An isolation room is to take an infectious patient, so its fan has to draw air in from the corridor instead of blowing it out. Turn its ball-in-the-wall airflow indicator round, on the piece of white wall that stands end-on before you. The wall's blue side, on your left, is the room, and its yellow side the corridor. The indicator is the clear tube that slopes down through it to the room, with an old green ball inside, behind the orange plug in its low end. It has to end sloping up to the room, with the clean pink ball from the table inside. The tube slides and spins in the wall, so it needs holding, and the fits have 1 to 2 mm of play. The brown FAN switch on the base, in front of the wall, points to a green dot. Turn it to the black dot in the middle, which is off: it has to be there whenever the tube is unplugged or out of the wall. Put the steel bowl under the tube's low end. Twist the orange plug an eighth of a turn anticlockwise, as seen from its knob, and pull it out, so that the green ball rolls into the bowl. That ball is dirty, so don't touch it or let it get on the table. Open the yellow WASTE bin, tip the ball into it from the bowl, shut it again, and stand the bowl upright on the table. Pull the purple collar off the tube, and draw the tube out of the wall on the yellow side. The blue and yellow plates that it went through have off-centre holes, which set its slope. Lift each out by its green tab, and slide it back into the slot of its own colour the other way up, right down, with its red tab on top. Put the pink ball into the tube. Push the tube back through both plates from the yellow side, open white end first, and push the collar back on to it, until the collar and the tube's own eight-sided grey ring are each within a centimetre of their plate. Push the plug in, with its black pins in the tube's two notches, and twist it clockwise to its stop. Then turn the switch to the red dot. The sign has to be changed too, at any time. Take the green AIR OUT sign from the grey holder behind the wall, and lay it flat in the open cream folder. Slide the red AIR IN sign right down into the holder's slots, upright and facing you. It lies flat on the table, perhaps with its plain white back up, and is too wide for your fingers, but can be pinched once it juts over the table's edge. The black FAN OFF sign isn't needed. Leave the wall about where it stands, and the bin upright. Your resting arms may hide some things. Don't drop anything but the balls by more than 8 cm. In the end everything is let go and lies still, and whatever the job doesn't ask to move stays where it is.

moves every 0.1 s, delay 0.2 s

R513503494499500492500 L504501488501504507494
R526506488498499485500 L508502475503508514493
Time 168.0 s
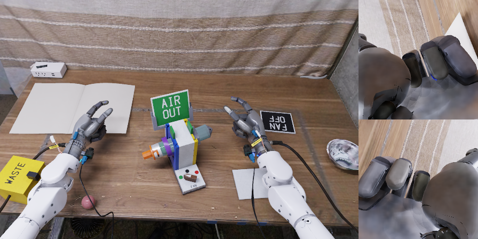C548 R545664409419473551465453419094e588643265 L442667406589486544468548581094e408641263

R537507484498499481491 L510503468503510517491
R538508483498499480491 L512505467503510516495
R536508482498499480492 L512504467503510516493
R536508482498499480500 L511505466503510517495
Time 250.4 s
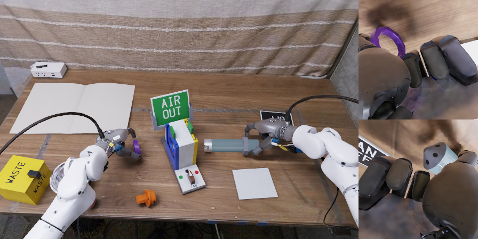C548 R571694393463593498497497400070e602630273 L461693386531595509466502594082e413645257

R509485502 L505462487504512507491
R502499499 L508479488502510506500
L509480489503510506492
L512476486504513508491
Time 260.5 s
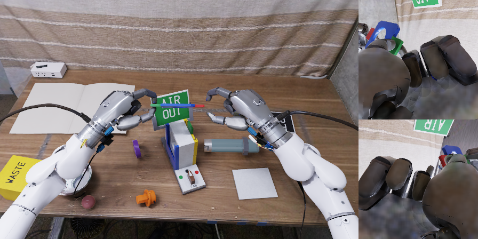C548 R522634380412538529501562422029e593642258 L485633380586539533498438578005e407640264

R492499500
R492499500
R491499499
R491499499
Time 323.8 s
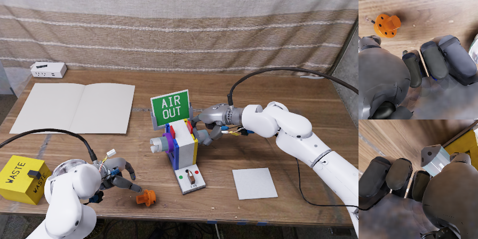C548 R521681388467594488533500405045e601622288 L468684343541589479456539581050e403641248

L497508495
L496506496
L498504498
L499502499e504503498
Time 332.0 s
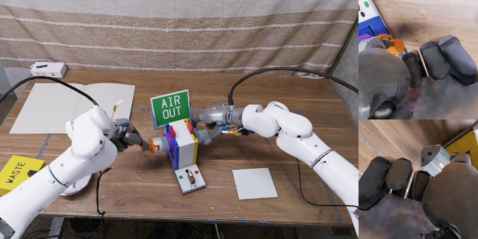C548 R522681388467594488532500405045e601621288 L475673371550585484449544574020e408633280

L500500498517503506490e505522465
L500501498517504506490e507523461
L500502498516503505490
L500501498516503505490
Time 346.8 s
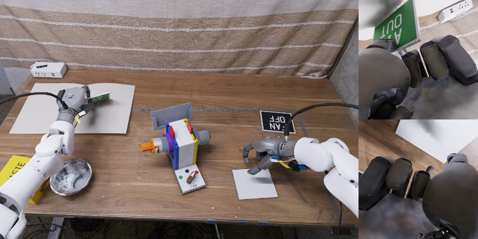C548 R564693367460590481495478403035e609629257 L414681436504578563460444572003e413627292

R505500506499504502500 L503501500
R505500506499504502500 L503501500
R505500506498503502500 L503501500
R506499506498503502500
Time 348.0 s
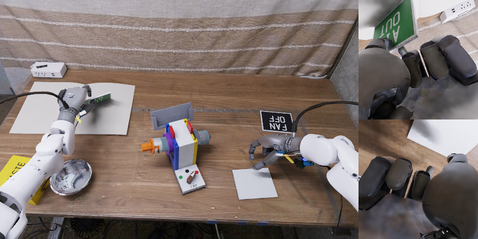C548 R568700371456588481489474404035e607631260 L414682437506580559459448575035e413626293

R500512490 L503522489489500494500
R500505484 L501525489489499495500
R501503475 L500526492488499495500
R503503470 L500526495488499495500
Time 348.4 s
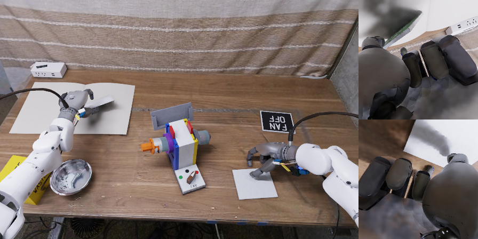C548 R567703368455587482489474404035e607631257 L416690434512587548457461581037e412625293

R503503466 L503514491494500497500
R504504465 L506503485
R504504466 L507501479
R504504466 L507503477
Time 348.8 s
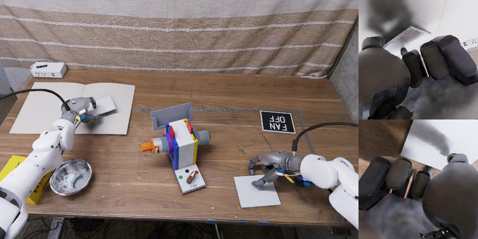C548 R568703356455587482489474404035e610630246 L418696429515591539455471585037e411626291

R503503466 L505502486
R503503465 L501501494
R503503467 L497500499
R502504470 L496499500
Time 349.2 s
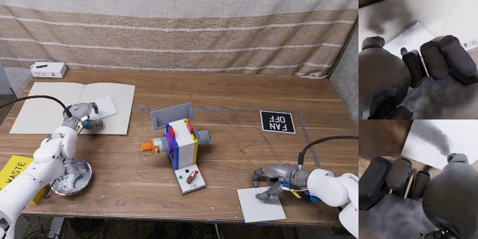C548 R569703345455588482489475404035e612627236 L421697425516591539456471585037e408629285

R502503476 L497500499
R501497486 L497500499
R500493493 L497501500
R499491498
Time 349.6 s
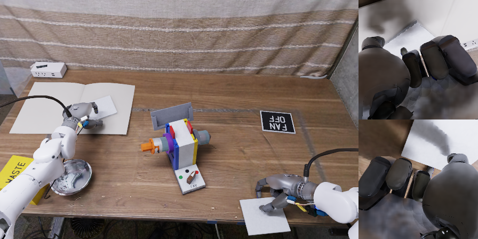C548 R570703338455587481489474404035e613625230 L420697424516591539455472585037e408629285

R500493500e504494499
R500494500e504494500 L502498501
R501493500 L501498501
R501492500
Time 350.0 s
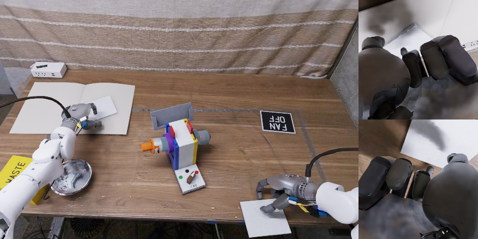C548 R570701338455587481489473404035e613624229 L420697424516591539455472585037e408629285

R501491500
R500493500
R500496500
hold
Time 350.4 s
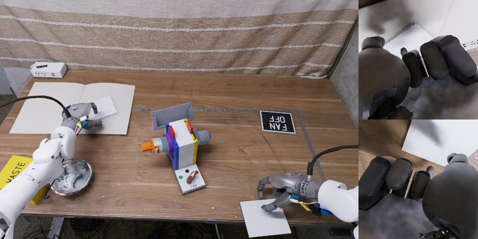C548 R570698338455587481489474404035e614622229 L420697424516591539455472585037e407629285

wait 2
R501497498498503503500 L502488491499500499500
R503495495496507506500 L504476482499500497500
R505495494496510507500 L505470477500501497500
R504495493495511508500 L510475474498503493500
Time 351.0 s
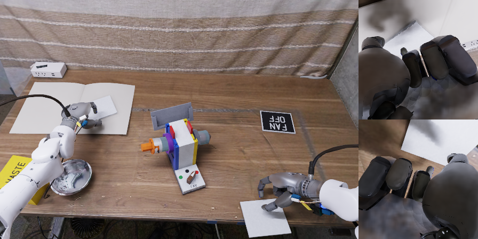C548 R571696336450584481485470406035e613623227 L420690421518591538454473585037e403629280

R504495492494511509500 L516479473496504489500
R504495493495510507500 L514482476496503489500
R504495493495510507500 L515481477497503489500
R503494492495510508500 L516480475496503488500
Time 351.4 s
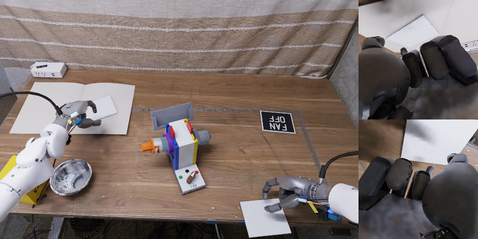C548 R572694334440578482476462411035e612624223 L425683413530589534454483587037e396628272

R504495493495509507500 L514483477497503490500
R504495493495510508500 L514482477497503490500
R504494493495511508500 L515482475496504488500
R504496494495510507500 L514482477496504490500
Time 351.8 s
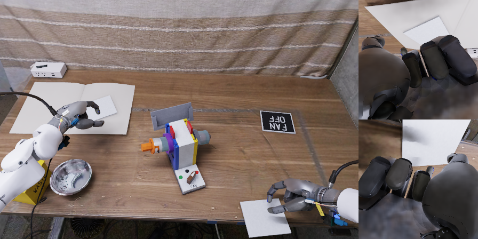C548 R573692331430570485470452417035e610625220 L432675404546584528456494590037e392627265

R504495493495510507500 L513482477496503490500
R504494493494511508500 L515481475496503488500
R504495493495509507500 L513484478497503489500
R504495494495509507500 L513484477497503490500
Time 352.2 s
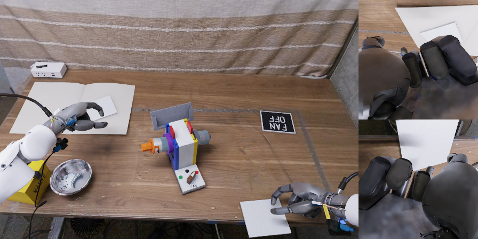C548 R575690329421561491464442427035e607626216 L438667395561576521460507592037e388625258

R504494493495511508500 L515482475496503488500
R504495493495510508500 L514483477496503490500
R503495493495510508500 L513483477496503490496
R504495493495511508500 L515481476496503488500
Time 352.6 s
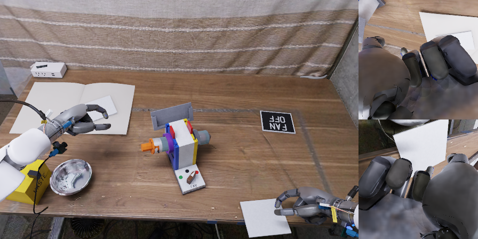C548 R576688326415552497461434436035e605627213 L444660386573567515466517593037e387625252

R504495494495510507500 L514484478497503489500
R504495493495509507500 L514484477497503489500
R504494493495510508500 L516482475496503488500e497498485
R504495493495510507500 L515483477496503490500e497497486
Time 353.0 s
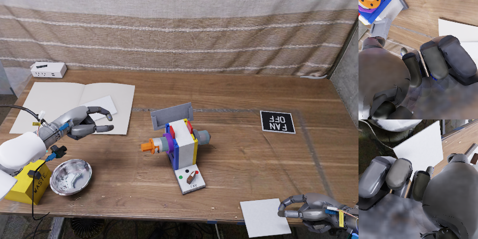C548 R578685323409542507461424448036e601628209 L451652377585552508475527593036e386624246

R504495493495510507500 L514484477496504490500
R504493493494510508500 L516482476496504488500
R504494494495510507500 L514484478497503489500
R504494494495510507500 L515483477496503489500
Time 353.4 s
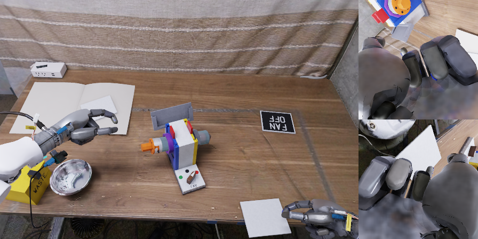C548 R579683320407533516463416460036e599628207 L457644368592538501484535592036e386625241

R504494493495511508500 L516481475496503488500
R504495494495510507500 L515483477496503489500
R504495493495510507500 L515484477496503489500
R504494493495510508500 L516482476496503488500
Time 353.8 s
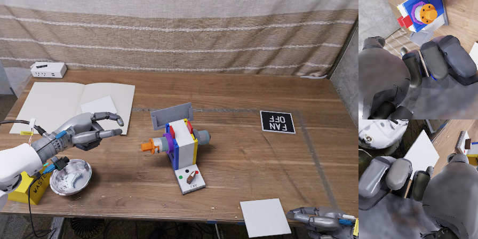C548 R580681318407527526466411470036e596629205 L463637360597524496493541591036e388626236

R504495494495509507500 L515484478496503489500
R504497494495510507500 L515484477496503489500
R504498494495511508500 L516482475496503488500
R504499495496510507500 L515484477496503489500
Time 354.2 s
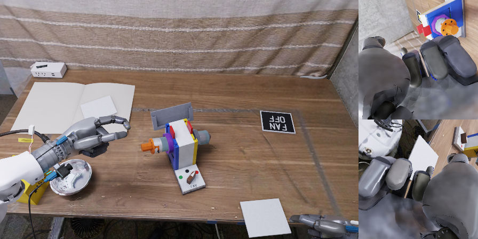C548 R582680315409519537473405483036e593630203 L469629351599506491505546589036e390629230

R504504496496510507500 L516484477496503489500
R504508495495511508500e492503497 L517482475496504488500
R503510495495510508500e493502498 L516483477496503489500
R505519494494511508500 L508492487498502494500
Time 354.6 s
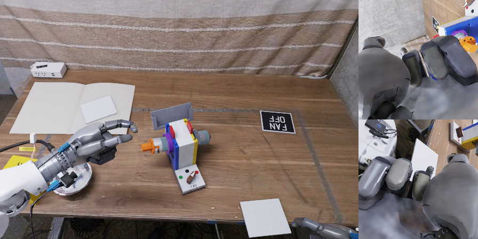C548 R583681313413513547481402491036e590632202 L475622343599491487516548586036e392630225

R505527493492514510500 L503499496
R503532493492515512500
R502531495493514512500
R501521497495509508500
